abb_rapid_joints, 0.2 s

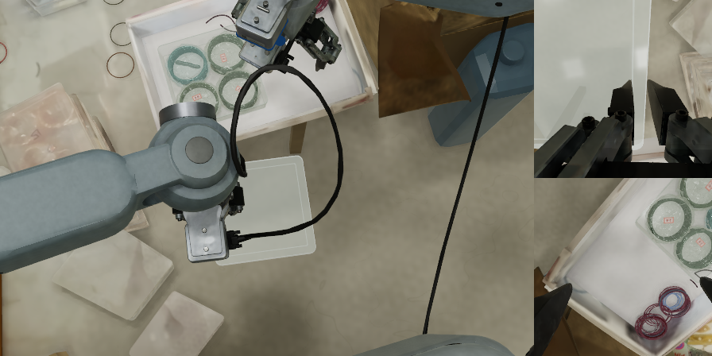R joints 59 67 -95 88 32 -5 -72, 490 -85 488, 0 0 -100, 70 72 0, 100. L joints -37 -53 77 -121 4 -15 77, 319 72 400, 1 0 -100, 15 99 0, 13. Camera 139 45 1330, 22 -6 -97, -29 -96 0
T_ROB_R: MoveAbsJ [58.9,66.9,-95.2,88.4,31.9,-4.6,-71.5], vmax, fine, tool0;
T_ROB_R: g_MoveTo 100.5;
T_ROB_L: MoveAbsJ [-36.9,-52.7,77.0,-121.1,3.9,-14.7,76.9], vmax, fine, tool0;
T_ROB_L: g_MoveTo 13.3;

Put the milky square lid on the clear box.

T_ROB_R: MoveAbsJ [60.4,65.2,-96.0,89.9,31.9,-4.0,-71.8], vmax, fine, tool0;
T_ROB_R: g_MoveTo 101.1;
T_ROB_L: MoveAbsJ [-43.2,-53.3,79.3,-118.1,-1.7,-17.4,75.7], vmax, fine, tool0;
T_ROB_L: g_MoveTo 0.0;
